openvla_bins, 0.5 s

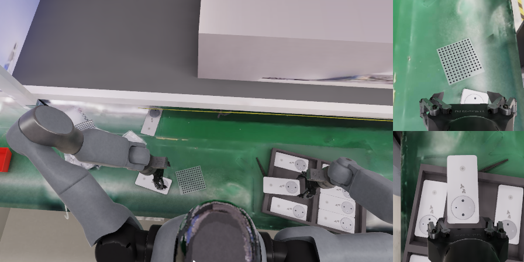R 444 249 1200, -20 35 91, 11 -92 38, 71. L -124 204 1213, 31 38 87, -10 92 -37, 93. Camera 1279, 1 -38 -92

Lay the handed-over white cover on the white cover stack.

74 110 134 129 120 112 140 168 129 121 128 121 111 236
